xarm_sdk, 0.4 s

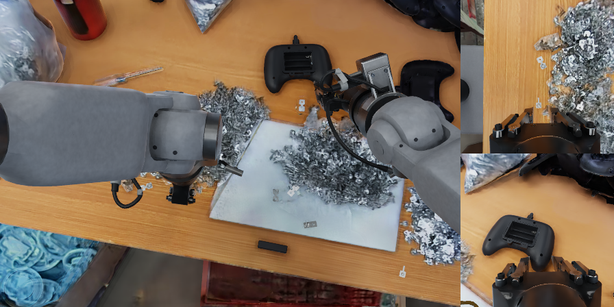R 649 -128 14, 55 34 -77, 53 -85 0, 35. L 406 70 29, 2 0 -100, 100 7 2, 24. Camera 164 -43 1038, 30 5 -95, 18 -98 0
right.set_servo_cartesian([648.9, -127.5, 13.5, -179.9, -40.0, 31.7])
right.set_gripper_position(343)
left.set_servo_cartesian([405.9, 69.9, 29.0, 179.1, 0.1, 93.8])
left.set_gripper_position(228)

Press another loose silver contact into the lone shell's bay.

right.set_servo_cartesian([648.8, -127.3, 13.6, -179.9, -40.1, 31.7])
right.set_gripper_position(282)
left.set_servo_cartesian([402.0, 67.3, 30.1, 179.5, 0.5, 93.7])
left.set_gripper_position(233)
